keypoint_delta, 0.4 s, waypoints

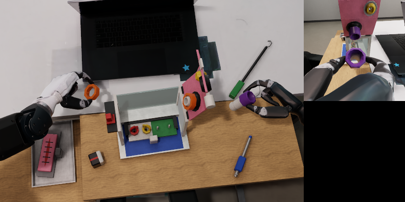R 246 942 382, -98 18 -8, -8 4 100, 33, tips 10 90 163, 11 145 178, -5 100 117, -19 108 113, -38 117 111. L -164 968 413, 69 72 4, 5 -10 99, 40, tips 10 98 159, 11 161 162, 26 112 111, 34 109 111, 57 108 108. Camera 1117, 0 93 37, 100 0 0

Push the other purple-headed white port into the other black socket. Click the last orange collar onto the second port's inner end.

R475466506503396525506392460 L524453476555413475561410555i500500500
